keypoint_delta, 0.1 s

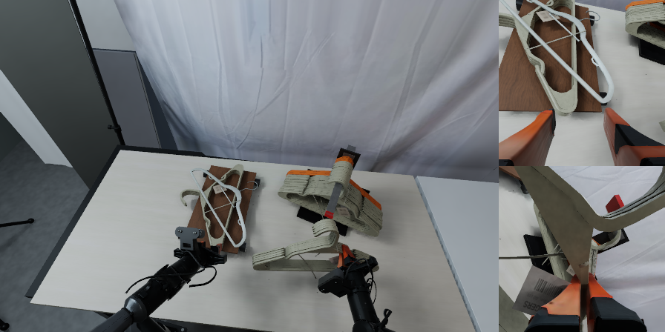R 299 750 323, -1 14 99, 49 -86 12, 4. L -105 796 353, 33 66 68, 94 -25 -22, 50. Camera 946, 2 75 66, 100 -2 0

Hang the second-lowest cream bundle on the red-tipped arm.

R495502507524499500519506498 L500500500495501501504499499
